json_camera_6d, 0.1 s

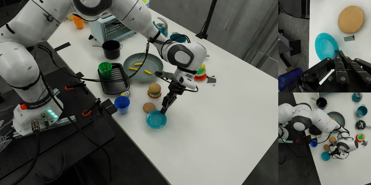R 119 92 868, -44 85 29, 49 -4 87, 5. Camera 791, 0 -62 -78
{"arm": {"position": [0.119, 0.092, 0.868], "rotation": [-0.752, -0.522, 0.402, 0.494, -0.042, 0.869], "gripper": 0.005}}

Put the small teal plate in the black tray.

{"arm": {"position": [0.088, 0.048, 0.841], "rotation": [-0.621, -0.603, 0.501, 0.600, 0.047, 0.799], "gripper": 0.000}}
